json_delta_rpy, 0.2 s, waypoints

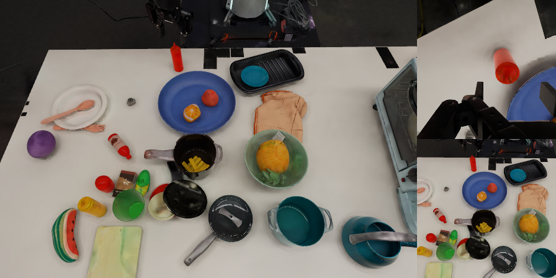R 350 -279 139, 1 -1 -100, 42 91 0, 68. Camera 976 -170 661, -45 0 -89, 0 100 0

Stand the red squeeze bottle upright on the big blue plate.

{"arm": {"position": {"x": 3.1, "y": -1.7, "z": -73.0}, "rotation": {"roll": 0.7, "pitch": 1.0, "yaw": -0.5}}}
